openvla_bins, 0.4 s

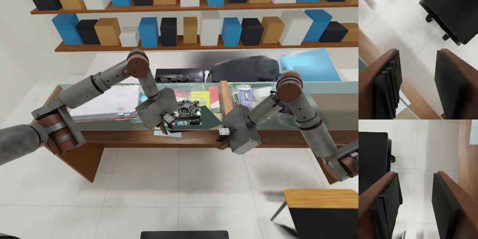R 157 89 638, -44 57 70, -3 -79 62, 25. L -47 36 674, 27 76 59, -68 58 -44, 25. Base. Head 0 51. Camera 683, -3 -62 -78

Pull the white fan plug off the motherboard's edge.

128 128 128 128 128 128 87 128 128 128 128 128 128 89 143 129 128 128 128
